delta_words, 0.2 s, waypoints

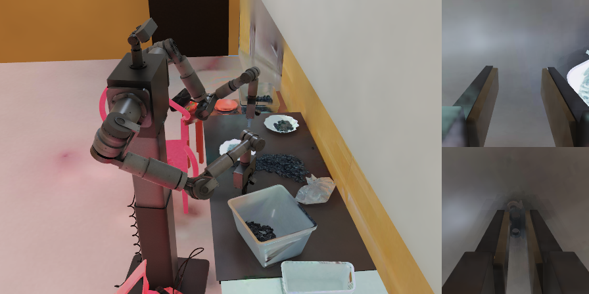R 107 1273 1504, 1 100 0, -44 0 -90, 8. L 152 1195 1971, -5 100 0, -10 0 -99, 25. Camera 1294, 0 56 83, 100 0 0

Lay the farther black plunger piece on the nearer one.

R tipaway 0 open 13 L right 0 close 1
